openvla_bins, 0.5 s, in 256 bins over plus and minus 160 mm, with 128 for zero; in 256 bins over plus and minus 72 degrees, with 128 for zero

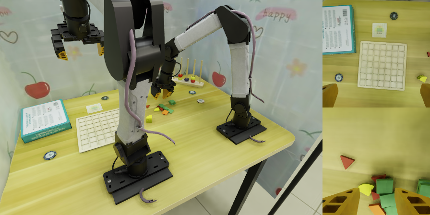R -7 -52 836, -23 80 55, 86 -10 51, 40. L -250 -172 549, -25 51 82, 87 -26 42, 94. Camera 474, 0 -83 -56

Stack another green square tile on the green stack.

132 147 136 125 131 122 109 128 128 128 128 128 128 255
